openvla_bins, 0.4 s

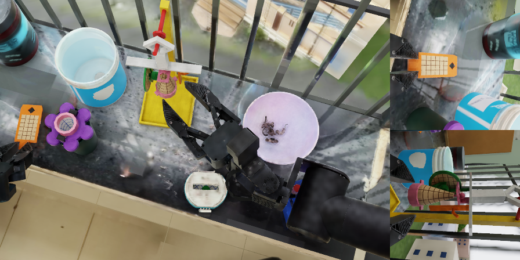R -34 -66 844, -65 -69 31, 75 -63 17, 51. L -351 41 874, 3 -35 94, 100 5 -2, 19. Camera 891, 0 -29 -96

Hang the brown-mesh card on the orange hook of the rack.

140 152 108 115 119 124 127 126 127 82 169 125 136 0
